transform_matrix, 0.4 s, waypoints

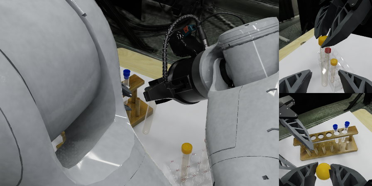R 350 -142 230, 23 68 -69, 89 -44 -14, 20. L 324 -89 210, 43 -80 -42, -88 -47 0, 35. Camera -148 -386 752, 63 36 -69, 49 -87 0
right matrix: 0.401 0.887 0.230 0.350 0.581 -0.440 0.684 -0.142 0.708 -0.140 -0.692 0.230; gripper: 0.020
left matrix: 0.201 -0.881 0.428 0.324 -0.366 -0.473 -0.802 -0.089 0.908 0.005 -0.418 0.210; gripper: 0.035

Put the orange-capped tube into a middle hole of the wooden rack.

right matrix: 0.401 0.886 0.231 0.351 0.581 -0.441 0.684 -0.143 0.708 -0.140 -0.692 0.231; gripper: 0.010
left matrix: 0.195 -0.884 0.425 0.344 -0.359 -0.468 -0.808 -0.128 0.913 0.005 -0.409 0.203; gripper: 0.036
